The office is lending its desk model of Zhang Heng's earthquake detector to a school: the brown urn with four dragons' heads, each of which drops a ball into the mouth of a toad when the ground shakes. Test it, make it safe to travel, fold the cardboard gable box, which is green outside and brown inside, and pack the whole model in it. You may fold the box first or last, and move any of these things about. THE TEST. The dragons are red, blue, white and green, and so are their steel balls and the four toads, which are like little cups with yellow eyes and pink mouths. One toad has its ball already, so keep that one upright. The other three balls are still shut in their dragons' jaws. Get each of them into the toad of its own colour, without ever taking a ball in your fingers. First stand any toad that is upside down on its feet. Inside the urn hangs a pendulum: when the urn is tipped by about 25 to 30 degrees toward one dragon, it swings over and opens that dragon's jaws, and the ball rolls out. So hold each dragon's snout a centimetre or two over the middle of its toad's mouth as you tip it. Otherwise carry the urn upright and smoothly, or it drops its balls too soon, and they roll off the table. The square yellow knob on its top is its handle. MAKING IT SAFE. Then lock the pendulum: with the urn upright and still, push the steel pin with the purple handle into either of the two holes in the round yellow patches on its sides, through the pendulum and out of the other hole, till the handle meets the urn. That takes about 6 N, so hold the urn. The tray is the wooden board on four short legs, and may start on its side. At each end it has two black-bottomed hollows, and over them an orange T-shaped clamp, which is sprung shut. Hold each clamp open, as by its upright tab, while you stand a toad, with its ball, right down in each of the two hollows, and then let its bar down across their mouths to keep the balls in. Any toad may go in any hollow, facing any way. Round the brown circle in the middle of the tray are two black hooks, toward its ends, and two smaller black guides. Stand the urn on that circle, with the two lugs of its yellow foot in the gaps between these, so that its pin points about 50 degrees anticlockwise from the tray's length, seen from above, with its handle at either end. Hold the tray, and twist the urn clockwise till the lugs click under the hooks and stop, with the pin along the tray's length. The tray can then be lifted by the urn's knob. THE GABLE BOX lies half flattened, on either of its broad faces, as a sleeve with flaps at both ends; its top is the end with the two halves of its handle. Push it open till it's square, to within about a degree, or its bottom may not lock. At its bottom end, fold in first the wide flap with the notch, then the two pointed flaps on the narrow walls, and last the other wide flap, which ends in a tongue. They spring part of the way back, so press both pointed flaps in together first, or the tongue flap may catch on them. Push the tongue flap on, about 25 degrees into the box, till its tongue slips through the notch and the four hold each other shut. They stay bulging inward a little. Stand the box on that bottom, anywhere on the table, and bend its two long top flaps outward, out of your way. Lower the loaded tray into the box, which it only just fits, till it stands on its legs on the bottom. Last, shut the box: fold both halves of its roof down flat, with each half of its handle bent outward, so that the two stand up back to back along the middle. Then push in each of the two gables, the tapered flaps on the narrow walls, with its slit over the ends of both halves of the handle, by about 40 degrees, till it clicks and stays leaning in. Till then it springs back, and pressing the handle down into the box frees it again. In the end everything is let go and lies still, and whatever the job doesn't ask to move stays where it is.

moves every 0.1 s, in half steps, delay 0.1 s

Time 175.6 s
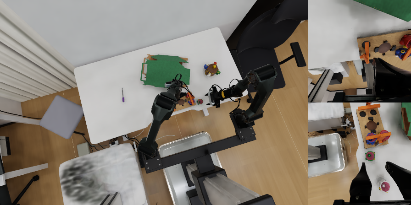C578 R595796313451587493487501599058 L536789313502598478598502519000

R499518502495494511500
R498518504495494511500
R498518504495494511500
R501514503497494505500
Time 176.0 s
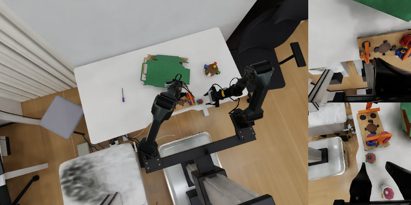C578 R594798314444582489485503599058 L536789313502598478598502519000

R504508500
R505504498
R505504498
R504504500
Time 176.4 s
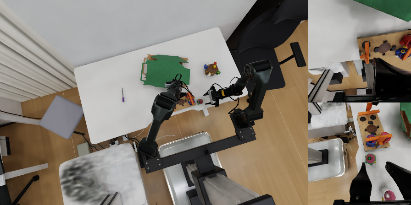C578 R594799314442580487484504599058 L536789313502598478598502519000

R506504501
R506504501
R505504498
R505504498
R504504500
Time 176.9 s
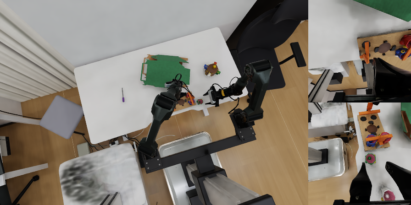C578 R594799314442581487483504598058 L536789313502598478598502519000

hold
hold
hold
hold
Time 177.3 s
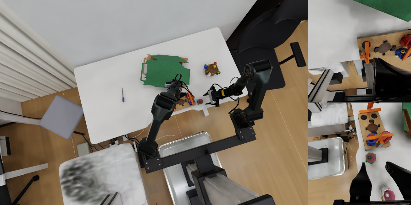C578 R594800314443581487483504598058 L536789313502598478598502519000

R482522496500504500500 L501514494
R464546492500506500500 L501530489498498499500
R462546496502508501500 L501532489
R463536503503506503500 L499534488
R466530502503504503500 L496534489498498499500
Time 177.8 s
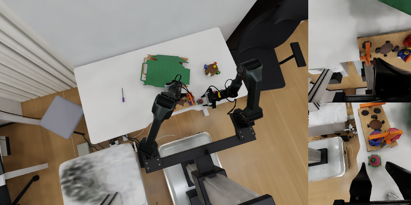C578 R591807312445582487485505599058 L536792312502597477598502520000

R475518502 L492520490
R484506501 L489506491
R490498502500502504475 L486494491
R492498503500502504475 L487490494
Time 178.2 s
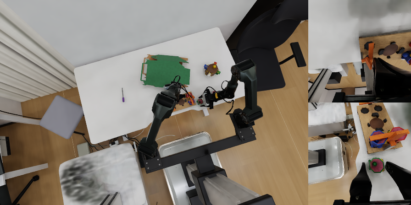C578 R588810312444582488485505599051 L535795311503597476597503522000

R492498503501502503488 L486486496
R495498502501502503494 L486482496
R495498502501502503494 L485484495
R497498503501502503494 L485484495503502497500
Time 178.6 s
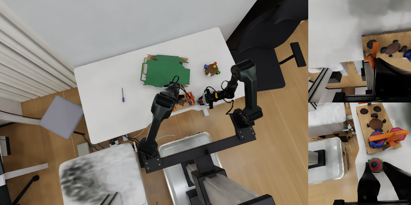C578 R588810312444582488486504599040 L533794310503597475597503522000

R497498501499500502504 L485484495508504484500
L483482494512504470500
R500476500 L484484497516504461500
R499456497 L487486499517502459500
